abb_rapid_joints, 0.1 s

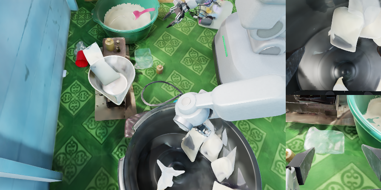R joints -41 25 -52 119 61 2 42, 381 -165 227, 73 24 -64, 31 -95 0, 72. L joints -18 -6 83 -84 2 -35 68, 272 512 249, -25 -14 -96, -81 57 13, 100. Camera 483 774 1015, 2 -47 -88, -100 -5 1
T_ROB_R: MoveAbsJ [-40.8,25.5,-52.4,118.6,61.2,1.5,41.7], vmax, fine, tool0;
T_ROB_R: g_MoveTo 71.7;
T_ROB_L: MoveAbsJ [-18.2,-6.2,83.2,-83.9,2.3,-35.2,68.3], vmax, fine, tool0;
T_ROB_L: g_MoveTo 100.0;

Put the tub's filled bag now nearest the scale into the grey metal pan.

T_ROB_R: g_MoveTo 72.3;
T_ROB_L: MoveAbsJ [-17.6,-6.1,83.8,-84.6,4.7,-35.7,67.4], vmax, fine, tool0;
T_ROB_L: g_MoveTo 101.3;
